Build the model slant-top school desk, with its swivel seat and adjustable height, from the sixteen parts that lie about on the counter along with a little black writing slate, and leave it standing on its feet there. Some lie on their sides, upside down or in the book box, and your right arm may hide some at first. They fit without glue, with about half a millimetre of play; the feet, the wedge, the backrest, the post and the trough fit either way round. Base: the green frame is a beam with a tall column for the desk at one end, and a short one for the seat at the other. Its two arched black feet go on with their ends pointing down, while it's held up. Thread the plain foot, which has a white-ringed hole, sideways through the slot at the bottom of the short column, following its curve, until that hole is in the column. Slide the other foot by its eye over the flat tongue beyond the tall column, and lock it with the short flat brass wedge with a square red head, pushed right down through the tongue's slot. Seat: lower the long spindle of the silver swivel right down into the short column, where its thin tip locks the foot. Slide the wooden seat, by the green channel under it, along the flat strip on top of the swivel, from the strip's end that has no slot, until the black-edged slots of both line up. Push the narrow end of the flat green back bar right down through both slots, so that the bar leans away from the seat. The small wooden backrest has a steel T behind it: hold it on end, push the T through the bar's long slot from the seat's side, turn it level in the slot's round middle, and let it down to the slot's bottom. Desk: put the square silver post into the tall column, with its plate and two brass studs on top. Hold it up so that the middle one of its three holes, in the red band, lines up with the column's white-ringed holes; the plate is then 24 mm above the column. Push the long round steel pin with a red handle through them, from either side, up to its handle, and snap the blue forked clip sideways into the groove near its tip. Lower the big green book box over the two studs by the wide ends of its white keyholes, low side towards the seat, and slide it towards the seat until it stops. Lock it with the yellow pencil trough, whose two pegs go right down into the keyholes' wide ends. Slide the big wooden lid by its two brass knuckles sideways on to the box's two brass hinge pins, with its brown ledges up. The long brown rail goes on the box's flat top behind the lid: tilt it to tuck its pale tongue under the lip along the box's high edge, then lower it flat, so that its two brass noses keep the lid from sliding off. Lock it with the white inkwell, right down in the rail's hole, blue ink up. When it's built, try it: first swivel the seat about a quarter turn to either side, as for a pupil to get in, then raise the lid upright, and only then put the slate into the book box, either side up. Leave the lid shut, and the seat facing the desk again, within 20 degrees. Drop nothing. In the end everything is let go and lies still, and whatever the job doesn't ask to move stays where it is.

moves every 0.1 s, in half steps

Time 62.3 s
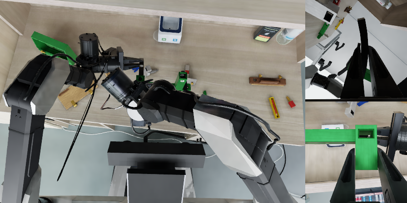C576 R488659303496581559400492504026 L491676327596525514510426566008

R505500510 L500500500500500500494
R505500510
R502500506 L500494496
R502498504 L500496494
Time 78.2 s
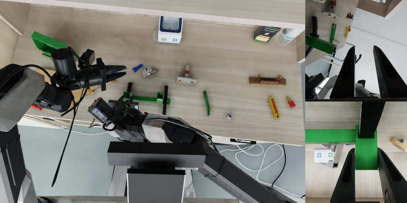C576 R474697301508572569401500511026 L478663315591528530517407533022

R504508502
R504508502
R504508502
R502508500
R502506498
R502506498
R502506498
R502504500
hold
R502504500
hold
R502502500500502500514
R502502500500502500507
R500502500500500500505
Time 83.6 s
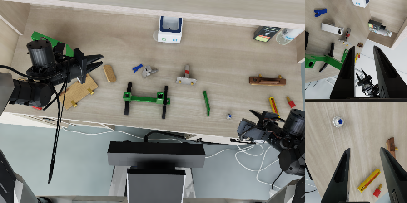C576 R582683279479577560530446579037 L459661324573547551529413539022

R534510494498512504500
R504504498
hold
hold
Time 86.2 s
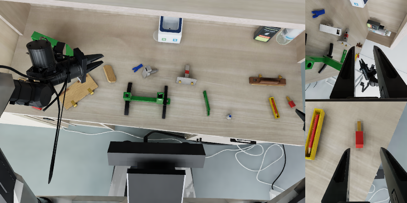C576 R638698290476564573595500531037 L459660324573545551528412538022

R478534529
R481530527
R487524523
R493514518
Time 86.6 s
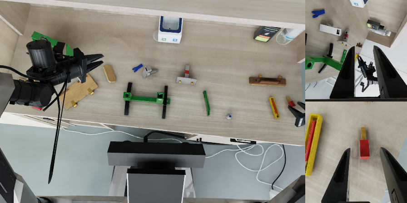C576 R635703294476564573595501530037 L459660324573545551528412538022

R495510514
R494506508
R496506506
R496504504500500500463
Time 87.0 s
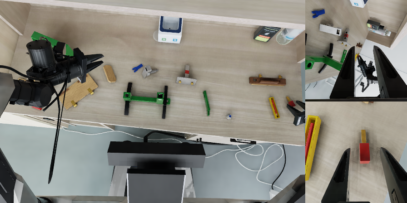C576 R635704295476564573595501530030 L459660324573545551528412538022

R496502504500500500463
R496502504500500500477
R496502502500500500489
R498500502500500500489
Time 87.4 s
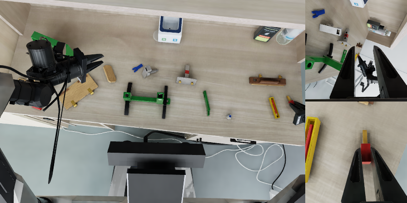C576 R635704296476564573595500530011 L459660324573545551528412538022

R500500500500500500489
R500490500
R498482500
R500466500
R502454502
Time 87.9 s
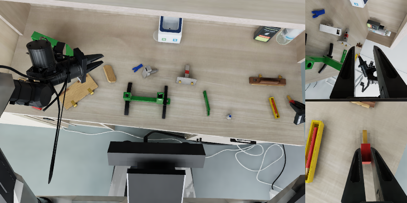C576 R634703296476564573595501530011 L459660324573545551528412538022

R504464504
R504480502
R504492498
R502498496
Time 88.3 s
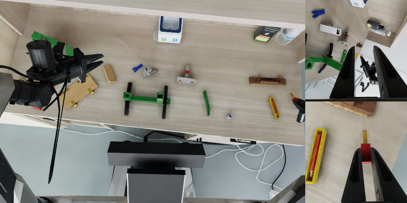C576 R634698297476564573595500531011 L459660324573545551528412538022

R502498496
R502498496
hold
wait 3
R474494501490510507490 L519504487508512508500
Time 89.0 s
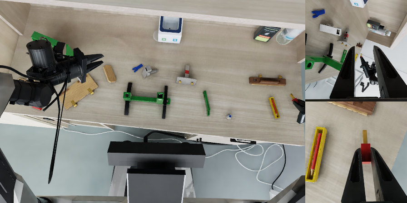C576 R634698296476564573595500531011 L459660324573545551528412538022

R448486501483522513490 L537510472515524515500
R408472507477530519490 L561520451521536523500
R386462510473534524490 L575526438528544529500
R374458511471534526490 L582526431528548531500
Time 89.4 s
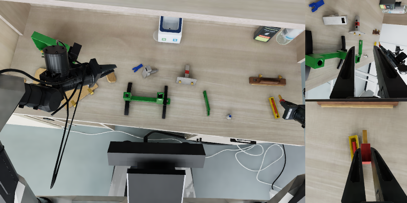C576 R621696295483574565598519504011 L469663317576549543548413513022

R376458511471536526490 L582526431526548531500
R374462509471536526490 L580524433528548531500
R372464509471534526490 L582524433528550531500
R372466509471534526490 L583522435528550531500
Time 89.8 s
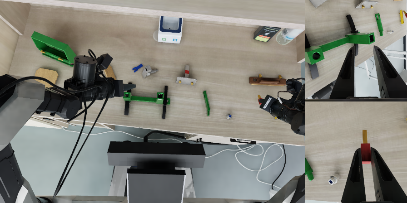C576 R595691295485586549586535463011 L485670302575561526567431473022

R372468509471534526490 L585520435530548528500
R373470513471534526490 L584520433530548528500
R372474511471536526490 L584522431530550530500
R372480511471536526490 L573518442523542525500
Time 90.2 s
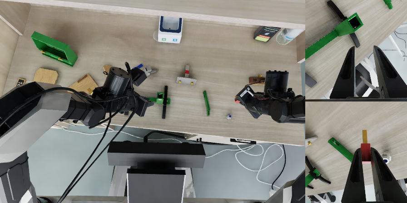C576 R575687295482592534566537434011 L498674291568571518565452441022

R372484509471534528490 L561514453519534519500
R372488509469536528490 L537508474513520511500
R372496507467536528490 L517502487504510506500
R372500505467536528490 L506500496
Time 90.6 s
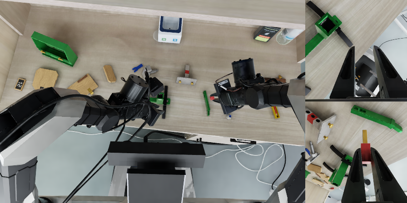C576 R551684296472593521534531411011 L506676284564576513558463428022

R372502503467536528490 L504498500502502502500
R372506501467536528490
R372508503467538528490
R386514500471532524490
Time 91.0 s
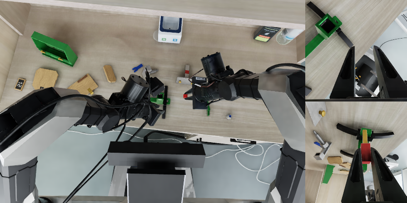C576 R525684297456589510497509400011 L507676284564576514558464427022

R398518502477526521490
R432524500487514513490
R462528500
R482522501
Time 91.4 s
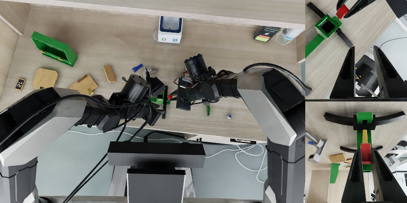C576 R514689297450586506488500401011 L507676284564576514558464427022

R486514501
R490506501
R492502500
R492500502
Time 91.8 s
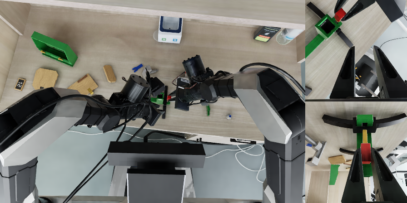C576 R513690297450586506488500401011 L507676284564576514558464427022

R492500502
R494500500
R494500500
R494498500
R494500498
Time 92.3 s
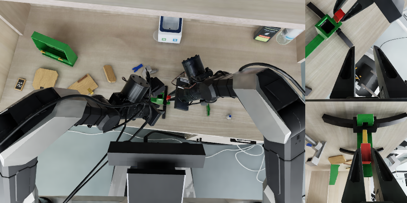C576 R513690297450586506488500401011 L507676284564576514558464427022

R496498500
hold
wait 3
R502504498500498498490
R502508494
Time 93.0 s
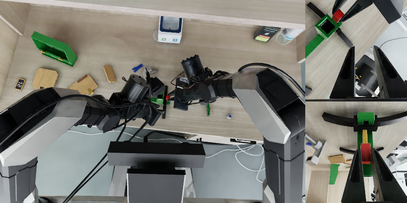C576 R513690298450586506488500401011 L507676284564576514558464427022

R502508496
R502508494500496500490
R502506496
R502504498
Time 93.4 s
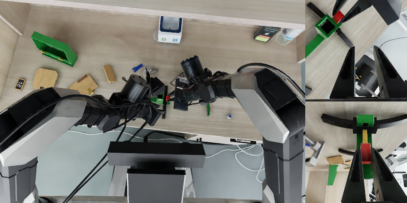C576 R512691297450586506489501401011 L507676284564576514558464427022

R502502498
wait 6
R502500502
R502500504496500502490
R502502504
R502508506
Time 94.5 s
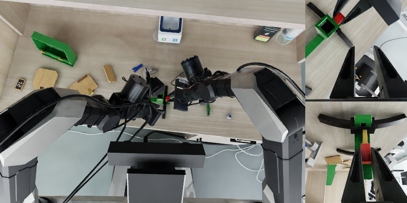C576 R512691297449586504490499400011 L507676284564576514558464427022

R502512504
R502514500
R504520498
R504524500
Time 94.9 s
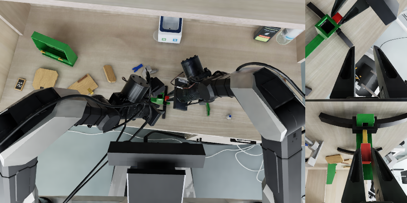C576 R511692298447585505491500400011 L507676284564576514558464427022

R506524498
R508530496
R508536496
R510536493496500494490
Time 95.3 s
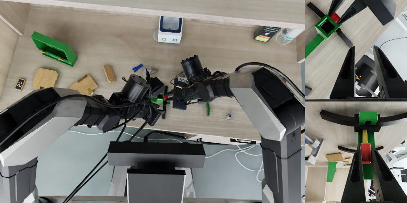C576 R511692298446584506491501400011 L507676284564576514558464427022

R500500500500500500490
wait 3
R502504500
R504498498498502496490
R506494496498504494490
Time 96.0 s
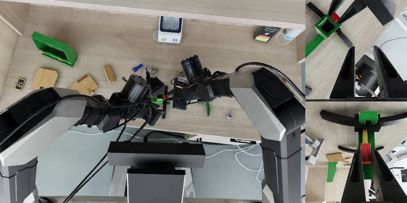C576 R511692298447584506490501401011 L507676284564576514558464427022

R506492496500504494490
R504488498500502496490
R506486498498504496490
R502490498
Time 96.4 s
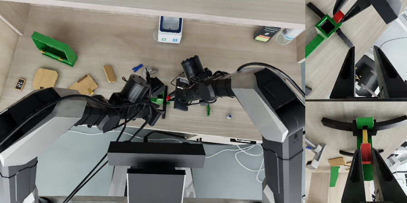C576 R513691297450587506487499401011 L507676284564576514558464427022

R498490502
R496492502
R496492500
R496494500
R496494502
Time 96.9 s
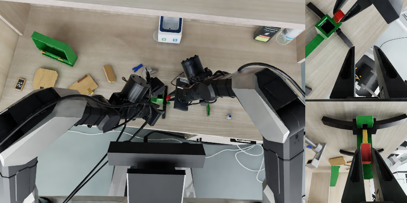C576 R513691297450587506487499401011 L507676284564576514558464427022

R498496502
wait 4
R500502500502494500490
R502506500502490500490
R502508500500490500490
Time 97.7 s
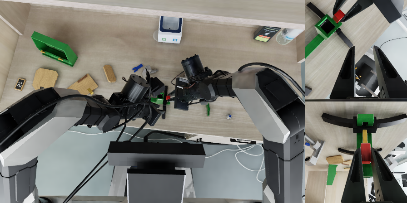C576 R513690297450587505490501400011 L507676284564576514558464427022

R502508500500492502490
R502508500
R504508500
R504506500
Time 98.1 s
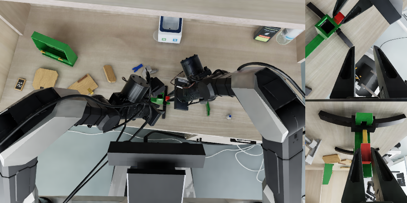C576 R512691297449586503494501400011 L507676284564576514558464427022

R504506500
R502504500
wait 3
R502502504500502498490
R502502506500504498490
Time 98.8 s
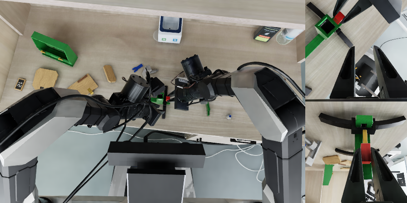C576 R512691297449586503494500400011 L507676284564576514558464427022

R502506502
R502508502498504498490
R502510500
R502514498
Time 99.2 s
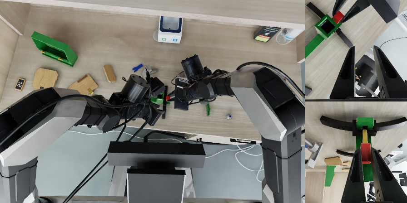C576 R513692297450586504492500400011 L507676284564576514558464427022

R502518498500498500490
R500518500
R498514498
R498520498
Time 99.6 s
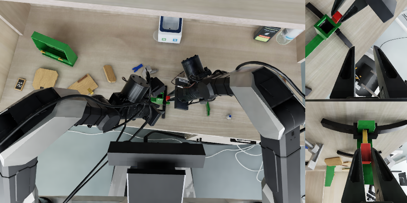C576 R513693298449586504493500400011 L507676284564576514558464427022

R498526496
R500526494
R500500500500500500490
hold
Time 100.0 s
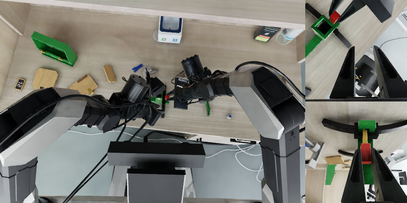C576 R512693299448585505493501400011 L507676284564576514558464427022

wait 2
R498498496
R498492494
R496492496
R498494496
R500496496
R498496496
R498496496
R498496496
R498496498
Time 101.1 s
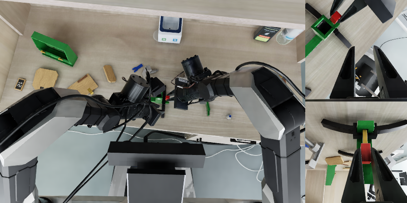C576 R512693298448585505492501400011 L507676284564576514558464427022

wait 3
R498504498
R498508498
R500510496
R500510498
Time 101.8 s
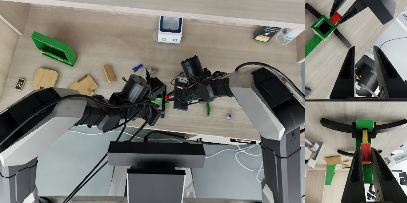C576 R512693298448585505492501400011 L507676284564576514558464427022

R502510500
R502512500
R502514502
R504518502
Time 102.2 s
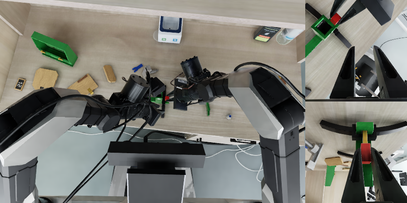C576 R512694298448585505492501400011 L507676284564576514558464427022

R502520500
R502520500
R502520500
R502520500
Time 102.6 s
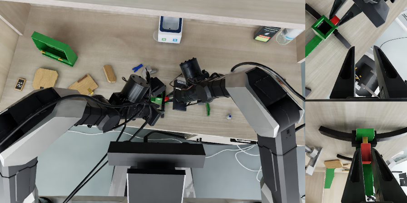C576 R512696298448585505493502400011 L507676284564576514558464427022

R502514500
R502510500
R502506500
R502506500
R502506500
R502506500
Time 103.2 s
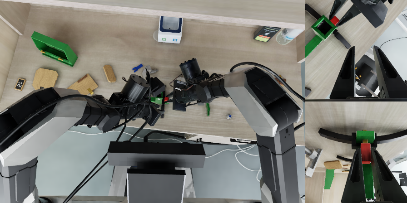C576 R511697298448585505493501400011 L507676284564576514558464427022

R502506500
R502506500
R502506500
R500500500
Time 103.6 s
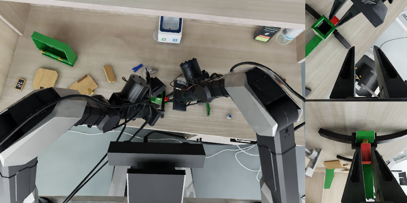C576 R511697298448585505493501400011 L507676284564576514558464427022

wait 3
R500502498500500500516
R500502500500500500516
R500500500500500500513
R500494500
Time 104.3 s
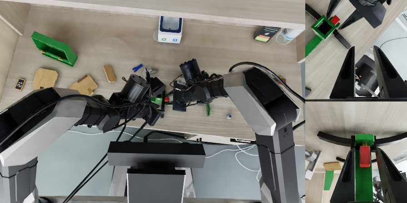C576 R512699298448585504493501400026 L507676284564576514558464427022

R500492502
R500496502
hold
R512490499 L489494523512502493527
R526482499 L478488545521506487527
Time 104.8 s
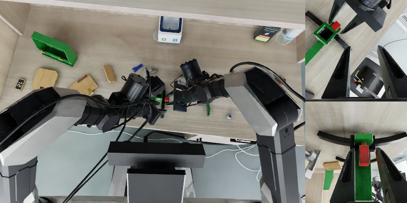C576 R512698297448585504493501400026 L508675285565574515556466425033

R548470503504500500500 L458490576533506482515
R561462509506502498500 L447492595541506478500
R563456519514502495500 L443508601543504476500
R560452529522500493500 L441528597541504476500
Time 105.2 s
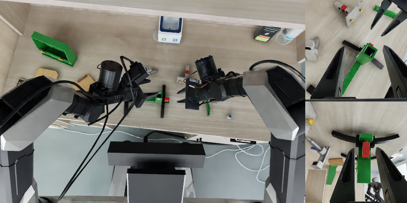C576 R523691299450586509494507400026 L500672304580552530545483412047

R539466522516502495500 L443552587537506478500
R519480515508502500500 L445564585537506480500
R508494506 L454566575529504484500
R506500502502500498500 L464562568523502487500
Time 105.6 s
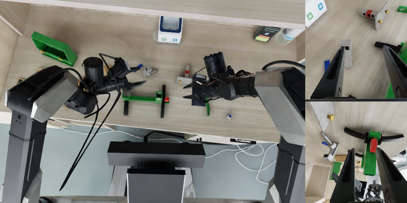C576 R527687302451586515494513401026 L491682317587536535539496408047

R504500500 L480544545514500493500
L492532529506498498500
L499518514
L501508512
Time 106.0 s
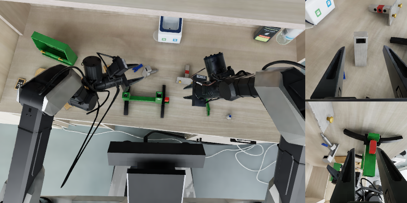C576 R527688301452586515494513401026 L489689324588531537538500408047

L500504506
L498504504
L498502502
L498502502
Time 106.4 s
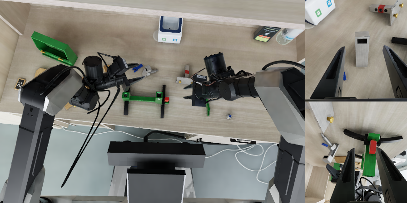C576 R527688301452586515494513401026 L490689324588530537538500408047

L496502502
L496500502
L496500502
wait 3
L512504505
L525508509
